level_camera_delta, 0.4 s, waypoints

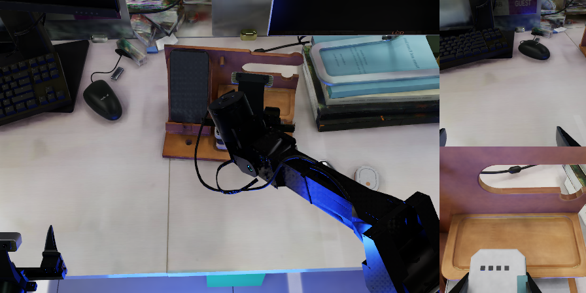R 61 741 497, 8 58 81, 100 0 -9, 43. L -325 731 244, -3 25 97, 100 5 2, 88. Camera 854, 1 87 49, 100 -1 0

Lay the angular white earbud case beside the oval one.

R574496353500504500482 L500500500
